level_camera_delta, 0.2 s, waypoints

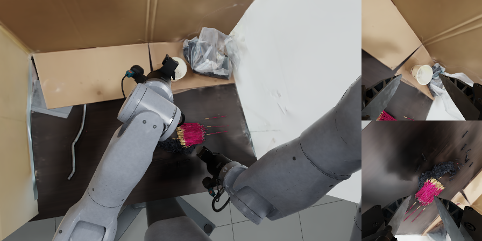R 213 638 -33, -20 91 36, -76 -38 53, 49. L 64 560 202, 16 79 59, 46 -59 66, 82. Camera 713, 21 97 11, 98 -21 0

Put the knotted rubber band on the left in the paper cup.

R500500500500500500501 L494498495502500500501
